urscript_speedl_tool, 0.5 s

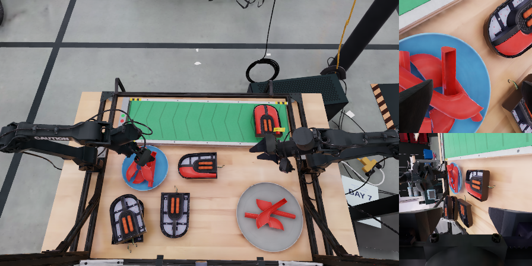R 205 832 293, -86 51 1, 51 86 -1, 79. L -211 897 310, 53 85 0, 70 -44 -56, 79. Camera 1034, 0 91 41, 100 0 0

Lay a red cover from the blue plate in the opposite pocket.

speedl(in_tool([0.000, 0.000, 0.000, 0.00, 0.00, 0.00]), a=5) # right
rq_move(1) # right
speedl(in_tool([-0.010, -0.049, -0.008, 0.57, -0.10, -0.90]), a=5) # left
rq_move(0) # left
